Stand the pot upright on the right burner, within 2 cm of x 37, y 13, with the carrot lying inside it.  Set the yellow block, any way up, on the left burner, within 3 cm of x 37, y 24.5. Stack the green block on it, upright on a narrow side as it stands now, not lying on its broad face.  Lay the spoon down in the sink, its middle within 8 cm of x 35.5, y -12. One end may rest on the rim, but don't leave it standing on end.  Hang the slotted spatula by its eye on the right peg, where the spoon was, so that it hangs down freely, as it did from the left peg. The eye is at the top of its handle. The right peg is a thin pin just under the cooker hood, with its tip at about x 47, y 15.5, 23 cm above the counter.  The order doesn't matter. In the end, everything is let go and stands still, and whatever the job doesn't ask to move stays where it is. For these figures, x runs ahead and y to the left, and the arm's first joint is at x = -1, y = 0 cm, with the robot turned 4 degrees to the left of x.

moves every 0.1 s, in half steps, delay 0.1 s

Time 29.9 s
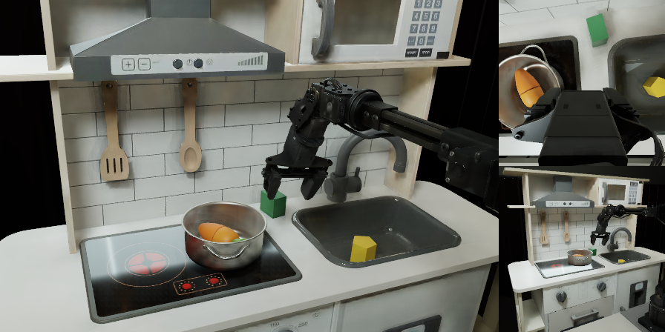C523 R519579411482594527404490474049

R574510520505538494500
R574510522506538496500
R572508522508540495500
R574510524508540495500
R574514522506538496500
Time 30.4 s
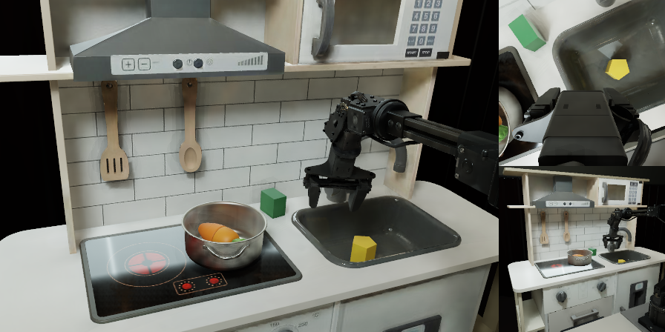C523 R536585414498596529400497505049

R570514520506536496500
R548508516506524496500
R529514516506516497500
R519522516506512499500
R517526515504510500500
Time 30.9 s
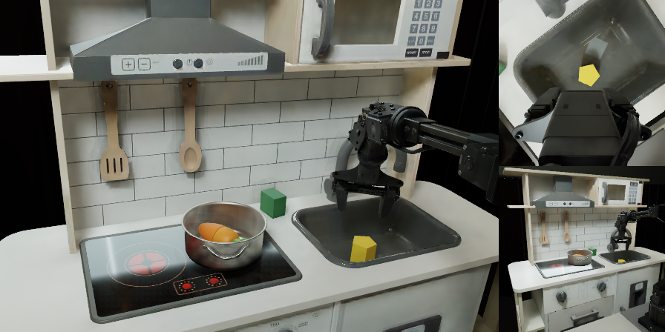C523 R547588416508595530403500525049

R517522515504508498500
R515516513504506498500
R511514511504506500500
R507512509504504502500
R505512510
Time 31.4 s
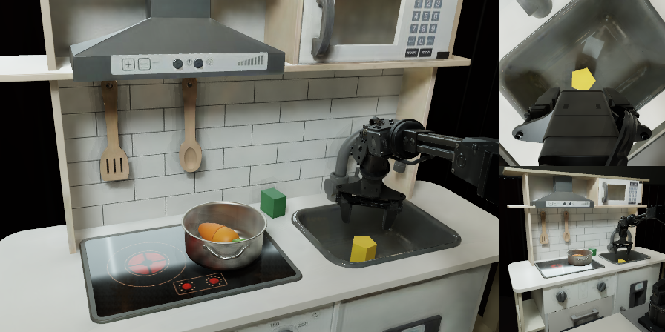C523 R550593418510595530404501529049

R505512510
R505512510
R505506510
R505500510
R503498508
